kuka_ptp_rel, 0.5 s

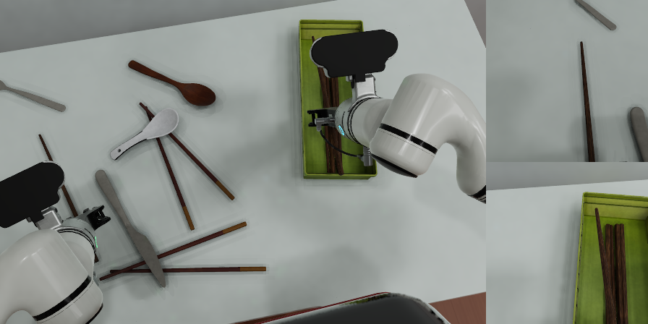R joints 32 105 -120 -93 14 81 57, 436 -186 85, 50 -6 -86, -12 -99 0, 6. L joints -28 -98 138 101 -11 -80 -84, 368 222 54, 48 14 -86, 27 -96 -1, 21. Camera 110 33 781, 37 -9 -92, -24 -97 0

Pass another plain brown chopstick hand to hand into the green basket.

R: PTP_REL {A1 1.74, A2 2.47, A3 1.47, A4 3.61, A5 -2.88, A6 2.10, A7 4.97}
R: GRIP(0.0)
L: PTP_REL {A1 1.18, A2 0.76, A3 0.04, A4 -2.36, A5 0.05, A6 3.58, A7 0.32}
L: GRIP(20.6)
